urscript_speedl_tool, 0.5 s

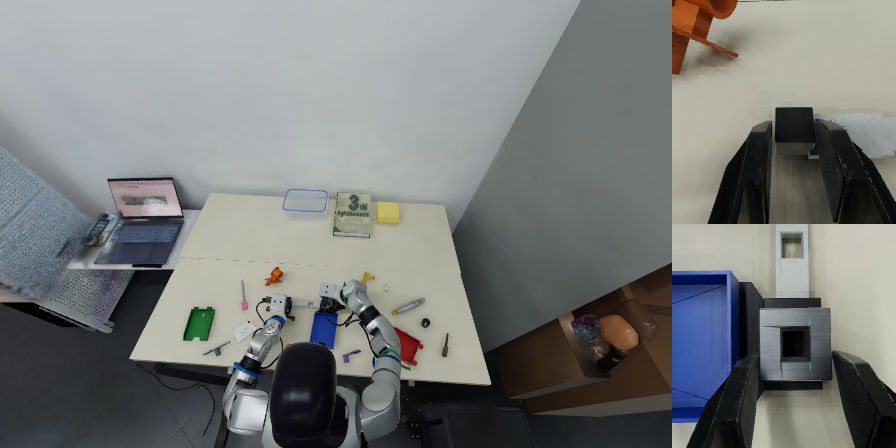R -38 988 400, -50 86 7, 14 0 99, 38. L -205 996 417, 12 51 85, 99 1 -14, 22. Camera 1021, -2 79 62, 100 2 0

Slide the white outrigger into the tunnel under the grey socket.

speedl(in_tool([-0.002, 0.002, -0.001, -0.01, 0.00, 0.01]), a=5) # right
rq_move(255) # right
speedl(in_tool([0.000, 0.008, 0.001, 0.00, 0.00, 0.00]), a=5) # left
rq_move(255) # left
